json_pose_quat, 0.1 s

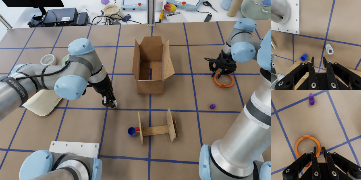R 530 -379 19, -13 5 -99, 39 92 0, 29. L 293 173 138, -17 -15 -97, 97 16 -19, 36. Camera 1 -2 775, 49 10 -87, 6 -100 -8
{"right": {"position": [0.530, -0.379, 0.019], "rotation": [0.067, -0.196, -0.978, -0.011], "gripper": 0.029}, "left": {"position": [0.293, 0.173, 0.138], "rotation": [0.016, -0.639, -0.761, 0.112], "gripper": 0.036}}

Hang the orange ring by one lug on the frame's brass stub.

{"right": {"position": [0.529, -0.377, 0.016], "rotation": [0.071, -0.196, -0.978, -0.011], "gripper": 0.000}}
